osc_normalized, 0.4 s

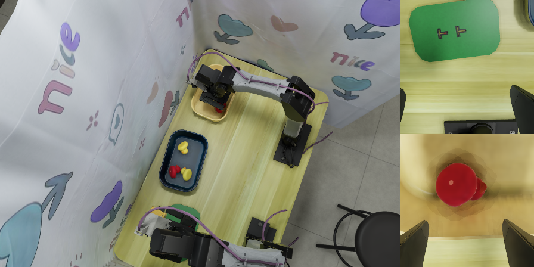R 325 -257 88, 18 -3 -98, -4 -100 3, 62. L 282 274 313, 49 1 -87, -1 -100 -1, 87. Camera 234 183 1348, 9 -22 -97, -93 -38 0

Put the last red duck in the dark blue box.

[0.004, 0.004, 0.003, 0.008, -0.001, 0.001, -0.44, 0.000, 0.000, 0.000, 0.000, 0.000, 0.000, -1.00]
